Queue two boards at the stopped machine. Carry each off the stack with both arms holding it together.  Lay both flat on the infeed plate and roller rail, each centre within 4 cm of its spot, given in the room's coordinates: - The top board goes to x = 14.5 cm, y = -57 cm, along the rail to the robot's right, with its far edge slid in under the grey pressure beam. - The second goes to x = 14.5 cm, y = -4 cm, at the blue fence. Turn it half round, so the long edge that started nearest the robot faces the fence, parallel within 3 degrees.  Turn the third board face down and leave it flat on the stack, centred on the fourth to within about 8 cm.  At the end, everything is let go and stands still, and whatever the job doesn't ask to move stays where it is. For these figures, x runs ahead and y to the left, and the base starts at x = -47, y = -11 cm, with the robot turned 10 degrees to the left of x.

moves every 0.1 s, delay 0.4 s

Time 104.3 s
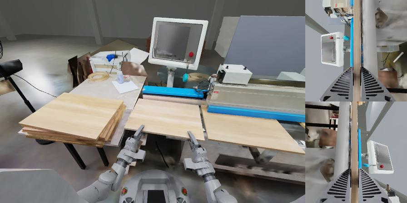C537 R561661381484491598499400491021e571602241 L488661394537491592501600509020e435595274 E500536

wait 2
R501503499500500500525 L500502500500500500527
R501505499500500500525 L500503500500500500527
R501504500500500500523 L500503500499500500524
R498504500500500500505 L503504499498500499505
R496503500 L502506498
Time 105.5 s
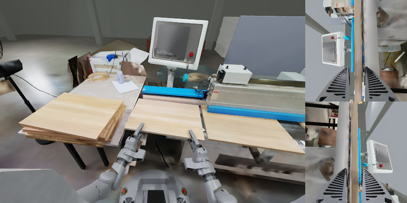C537 R562661381485490598499401490044e571602241 L487660394537490593501599510045e435595274 E500536

R507503472494501499500 L486503472496500503500
R507505469494500499500 L486506469495500503500
R509503465493500498500 L485504468493500503500
R507504472495501499500 L488503473495500502500
R507495475491501499500 L489496476492500504500
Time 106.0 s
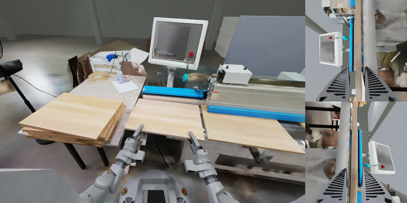C537 R561661376484495599499400495044e574601233 L486660389537495593500600505045e429597264 E500536

R508484475487501498500 L488485477488499505500
R504465478484500497500 L492466480485500507500
R501456486481500497500 L497457487482501508500
R499448498483499497500 L493449495484499506500
R498449505485498498500 L488450498486498505500
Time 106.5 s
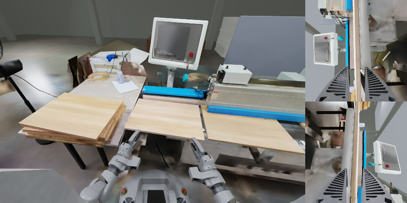C536 R562655364484511598496401510044e582591216 L478654378536510593494599491045e413589245 E500536

R500452518490498499500 L475455504490496503500
R499455528495498499500e512507523 L464458509494494501500
R501456535497499499500e509513532 L460462510495492501500
R500454537497498500500 L460462510495492501500
R502453537497498500500 L460461511495492501500
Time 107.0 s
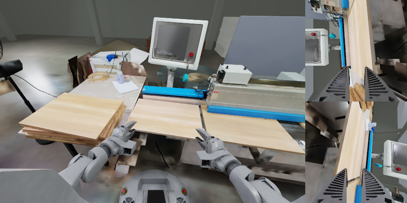C536 R563633365484539591492408538044e595581208 L472630377531538587486593465045e398577234 E500536

R502452538497498500500 L460461512495492501500
R502467525 L477475508497496500500
R503482512 L493490504
R502497502
R502499501
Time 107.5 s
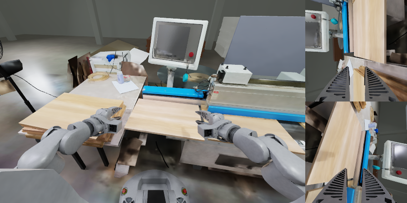C536 R563614381481547586490412546044e601585222 L451611383518547587491588454045e393570234 E500536

R502499500
hold
hold
hold
hold
hold
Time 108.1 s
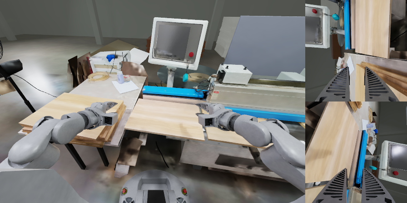C536 R563610384481546587490411545044e602586228 L449609384518547586491588454045e391569236 E500536

B500501494
B499504489
B498506484
B497509482
B496511481
B496512481
B495513481
B495513481
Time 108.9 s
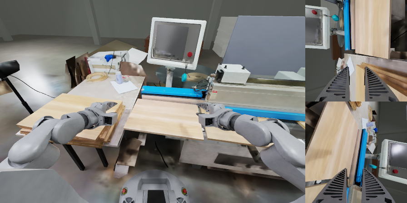C536 R564610383482546587491411545044e601586228 L449609384518547586491588454045e390569237 E500536

B495513481
B495513481
B495512481
B494512481
B494512481
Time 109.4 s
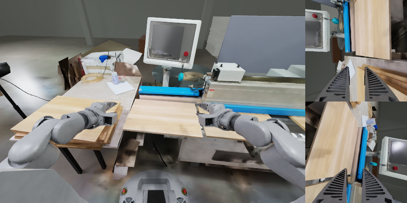C536 R564610381482546587491411545044e600586225 L449609383519547586490588454045e389569236 E500536

B494512481
B494513481
B495513481
B495513481
B495513481
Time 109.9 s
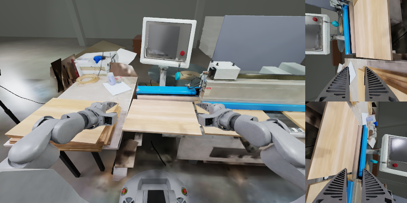C536 R564609387482546587491411545044e601585231 L450608388519547586490588454045e390568241 E500536

B494512481
B494512481
B494512481
B494512481
B495513481
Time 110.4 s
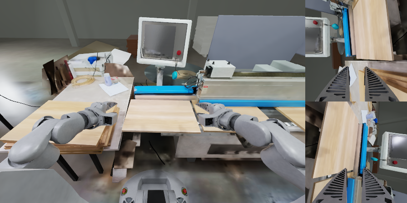C536 R563611378482546587491411545044e601587223 L449611379519547586491588454045e390570232 E500536

B496510487
B496507492
B497504497
hold
hold
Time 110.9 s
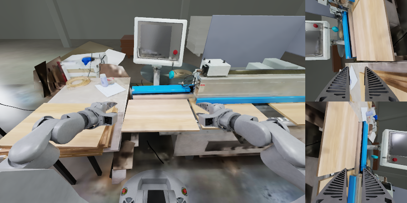C536 R562609382482546587491411545044e599585227 L447608384519547586490588454045e388568236 E500536

hold
L485501498500497500500
L470502497500494500500
L464506495499492500500
L463507495498492499500
L462506495498492499500
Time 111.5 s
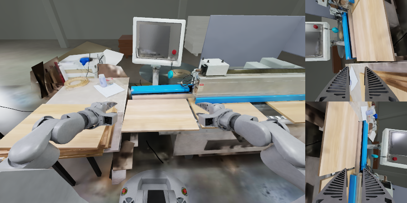C536 R563610384481546587490411545044e602586229 L448609384517547587491588454045e391569236 E500536

L463507494498492499500
L463507494499492499500
L462507495499492499500e497493490
L463507495498493500500e496492492
L462506495498493500500
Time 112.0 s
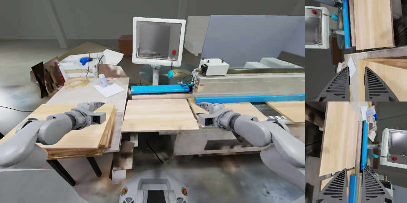C536 R563610384481546587490411545044e602586229 L428610383505548588497588452045e390567230 E500536

L463506495499492500500
L463507494499492500500
L461505495499492500500
L461505495499492499500
L462505495499492499500e497494497
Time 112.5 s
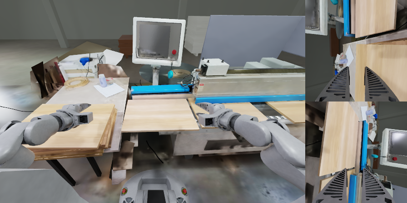C536 R563610384481546587490411545044e602586229 L410612381495550587504587450045e390565226 E500536

L462506495498492499500e496494498
L461504495498493500500
L462504495499493500500
L463505496499492500500
L463505496499492500500
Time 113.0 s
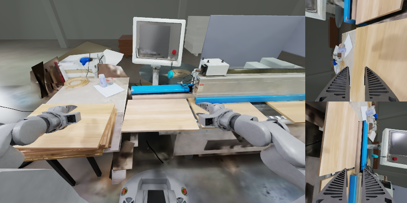C536 R563610384481546587490411545044e602586229 L391613379484551584511586450045e390564224 E500536

L462502496499492500500
L462503496499492499500
L462503497499492499500
L461502497500492500500e495494505
L462502497500493500500e494493506
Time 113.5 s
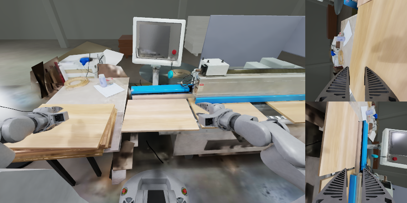C536 R563610384481546587490411545044e602586229 L372615378473553581517585450045e389563224 E500536

L460502496499493500500
L461502496499492500500
L462501497499492500500
L462502497499492500500
L463502497499493500500
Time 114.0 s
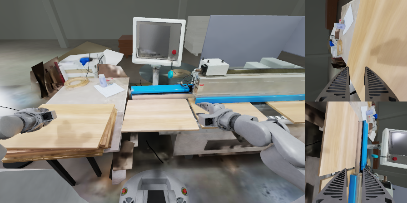C536 R563610384481546587490411545044e602586229 L353617376464555576525584451045e387561227 E500536

L463502497499493500500
L462502497499492500500
L463502497500492500500
L467506500500493500500
L473509503500495500500e496495516
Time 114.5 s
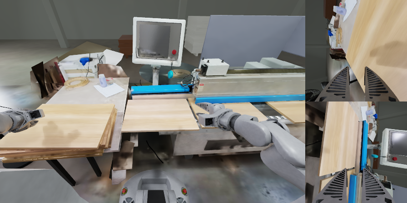C536 R563610384481546587490411545044e602586229 L334618374455556569531583453045e386560232 E500536

L478507504500496500500e496495515
L482503502500497501500
L491505504
L497508506
L500508506
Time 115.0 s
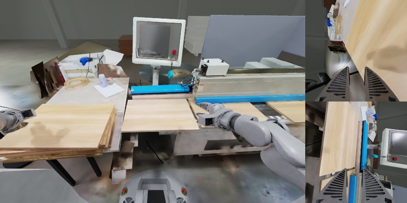C536 R563610384481546587490411545044e602586229 L321622374449557564535582455045e385560238 E500536

L500506505
L501505504
L500505503
L500505503
L501505503
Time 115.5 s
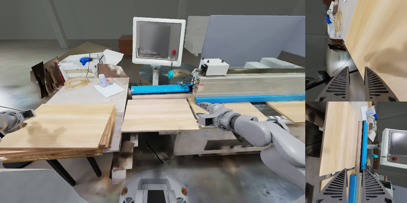C536 R563610384481546587490411545044e602586229 L317625376447557563536582456045e385560242 E500536

L501505503
L501504502
L501502501
hold
hold
